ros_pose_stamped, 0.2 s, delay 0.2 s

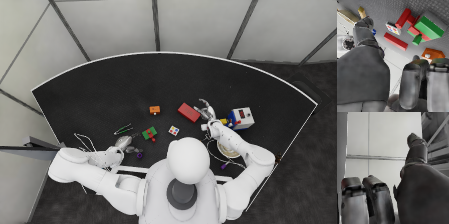R 569 -110 186, 43 90 -2, -78 38 49, 96, tips -67 -43 196, -66 -158 195, -28 -79 95, -8 -80 88, 11 -86 81. L 298 269 103, 10 -62 -78, 97 23 -6, 96, tips -63 46 191, -67 161 190, -26 85 90, -5 87 85, 13 92 75. Camera 33 53 1293, 40 2 -92, 6 -100 0
right_pose: {position: {x: 0.5689, y: -0.1103, z: 0.1859}, orientation: {x: -0.217, y: 0.679, z: 0.512, w: 0.479}}
right_gripper: {position: 0.0960}
right_thumb: {thumb_x: -0.0668, thumb_y: -0.0426, thumb_z: 0.1959}
right_index: {index_x: -0.0661, index_y: -0.1576, index_z: 0.1954}
right_middle: {middle_x: -0.0281, middle_y: -0.0789, middle_z: 0.0946}
right_ring: {ring_x: -0.0076, ring_y: -0.0805, ring_z: 0.0884}
right_little: {little_x: 0.0113, little_y: -0.0864, little_z: 0.0809}
left_pose: {position: {x: 0.2980, y: 0.2695, z: 0.1034}, orientation: {x: 0.576, y: 0.746, z: -0.229, w: 0.243}}
left_gripper: {position: 0.0960}
left_thumb: {thumb_x: -0.0629, thumb_y: 0.0459, thumb_z: 0.1908}
left_index: {index_x: -0.0670, index_y: 0.1614, index_z: 0.1901}
left_middle: {middle_x: -0.0265, middle_y: 0.0846, middle_z: 0.0904}
left_ring: {ring_x: -0.0050, ring_y: 0.0871, ring_z: 0.0846}
left_little: {little_x: 0.0127, little_y: 0.0922, little_z: 0.0750}

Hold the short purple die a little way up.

left_pose: {position: {x: 0.2432, y: 0.2963, z: 0.0725}, orientation: {x: 0.615, y: 0.739, z: -0.185, w: 0.206}}
